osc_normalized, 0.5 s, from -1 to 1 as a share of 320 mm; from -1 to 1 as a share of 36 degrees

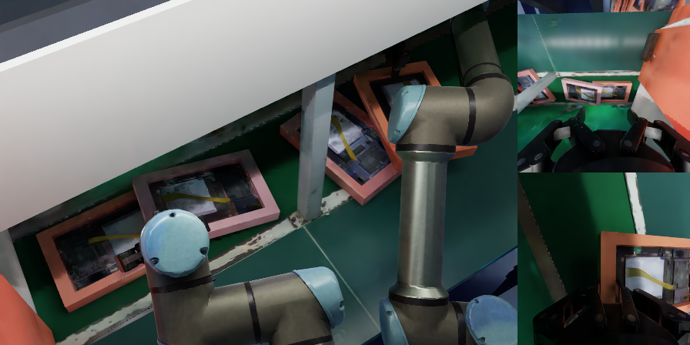R 705 -559 118, -24 8 -97, -93 27 26, 35. L 370 273 439, 50 -2 -87, 3 100 -1, 88. Camera -82 351 1275, 48 -29 -83, -51 -86 0

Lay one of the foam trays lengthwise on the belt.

[-0.030, -0.087, 0.008, -0.003, -0.003, 0.566, 0.99, 0.000, 0.000, 0.000, 0.000, 0.000, 0.000, -1.00]
